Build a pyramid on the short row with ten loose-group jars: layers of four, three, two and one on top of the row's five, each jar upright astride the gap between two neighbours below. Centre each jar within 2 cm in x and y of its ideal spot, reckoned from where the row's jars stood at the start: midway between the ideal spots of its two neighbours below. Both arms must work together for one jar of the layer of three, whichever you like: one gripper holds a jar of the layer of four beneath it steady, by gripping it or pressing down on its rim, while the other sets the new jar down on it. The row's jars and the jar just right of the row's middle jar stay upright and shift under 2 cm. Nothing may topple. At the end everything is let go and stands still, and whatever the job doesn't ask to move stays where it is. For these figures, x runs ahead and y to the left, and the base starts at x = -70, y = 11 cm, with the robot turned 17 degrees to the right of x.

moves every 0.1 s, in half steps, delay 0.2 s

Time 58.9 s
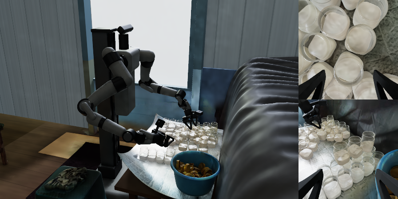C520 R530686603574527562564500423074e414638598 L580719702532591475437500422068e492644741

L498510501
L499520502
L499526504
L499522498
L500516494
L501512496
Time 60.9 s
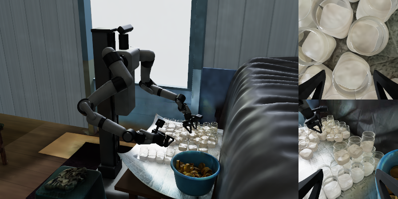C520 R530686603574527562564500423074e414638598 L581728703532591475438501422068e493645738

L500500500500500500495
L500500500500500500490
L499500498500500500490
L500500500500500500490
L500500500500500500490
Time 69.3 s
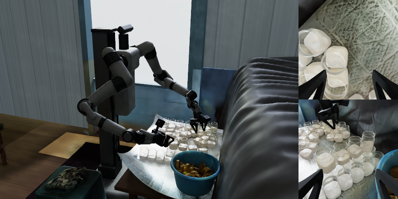C520 R530686603574527562564500423074e414638598 L588715675516595473414500449065e519629731

L516506498
L516506500
L514504496
L513502494498500501500
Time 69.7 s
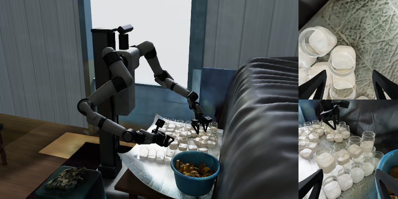C520 R530686603574527562564500423074e414638598 L591718677516595474414501448065e521629729

L514502496
L515500496
L512498493
L508496492
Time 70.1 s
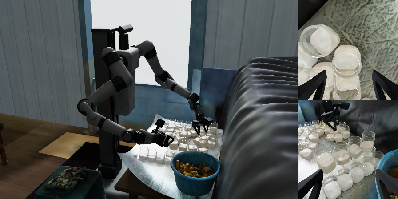C520 R530686603574527562564500423074e414638598 L593720679516595475415500448065e521629727

L506494490
L504492491
L504492491
L504492491
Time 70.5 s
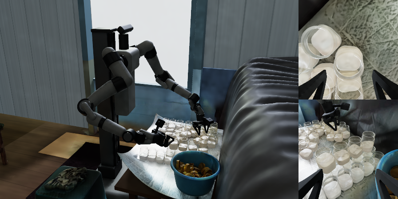C520 R530686603574527562564500423074e414638598 L594721679516595474415500448065e522629726

L505494495
L503494495
L501496496
L501498496
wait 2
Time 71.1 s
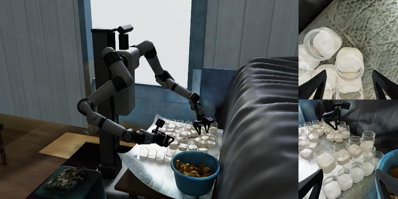C520 R530686603574527562564500423074e414638598 L594720678516595474414501448065e522628726

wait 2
L499510498
L499518496
L498524499
L496524501
L497522503
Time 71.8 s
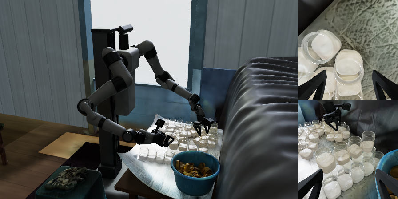C520 R530686603574527562564500423074e414638598 L595721677517595473414500448065e522629724

L496518501
L495518503
L497518503
L495520503
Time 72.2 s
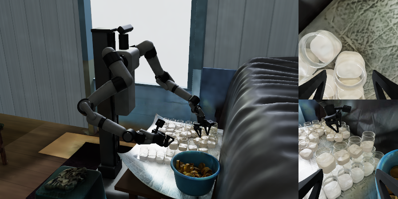C520 R530686603574527562564500423074e414638598 L595724677517595473414501448065e523630722

L492520502
L494514502
L492510502
L493508504
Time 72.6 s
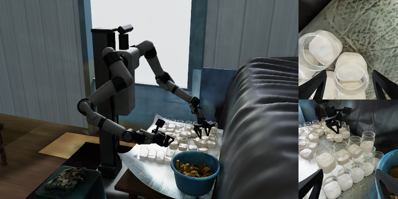C520 R530686603574527562564500423074e414638598 L596726677517595473414501448065e523630720

L493508504
L493508504
L493508504
L495506503
L499502502
hold
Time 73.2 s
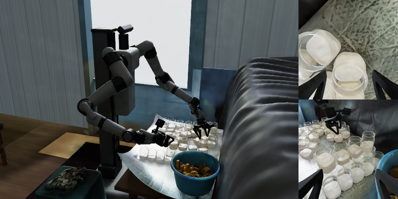C520 R530686603574527562564500423074e414638598 L595727677517595473414501448065e523630720

hold
L501500502500500500495
L501500502500500500495
L501500502500500500490
L501500502500500500490
L498500501500500500490
